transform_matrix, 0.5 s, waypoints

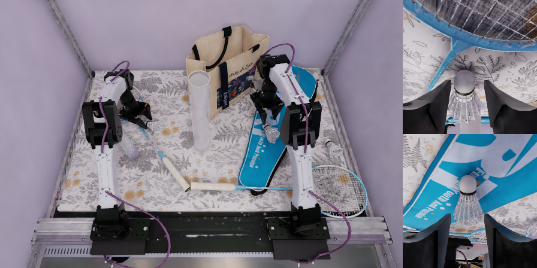R 411 -245 93, -9 -3 -100, 33 -94 0, 46. L 445 265 20, -9 -16 -98, 91 -42 -1, 43. Camera -178 9 961, 51 1 -86, 0 -100 -2
right matrix: 0.938 0.333 -0.091 0.411 0.332 -0.943 -0.030 -0.245 -0.096 -0.002 -0.995 0.093; gripper: 0.046
left matrix: 0.416 0.906 -0.086 0.445 0.891 -0.424 -0.159 0.265 -0.181 -0.010 -0.984 0.020; gripper: 0.043

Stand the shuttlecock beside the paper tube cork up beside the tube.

right matrix: 0.931 0.350 -0.106 0.407 0.347 -0.937 -0.040 -0.245 -0.113 0.001 -0.994 0.092
left gripper: 0.038
